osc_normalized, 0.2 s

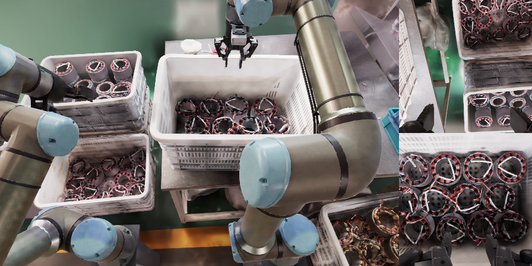R 523 -141 424, 0 0 -100, 7 100 0, 44. L 374 362 430, 47 -1 -88, 3 100 0, 88. Camera -124 -23 982, 54 1 -84, -2 -100 -2

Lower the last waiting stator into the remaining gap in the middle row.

[0.008, -0.081, 0.111, 0.000, 0.006, 0.048, -0.01, 0.000, 0.000, 0.000, 0.000, 0.000, 0.000, -1.00]
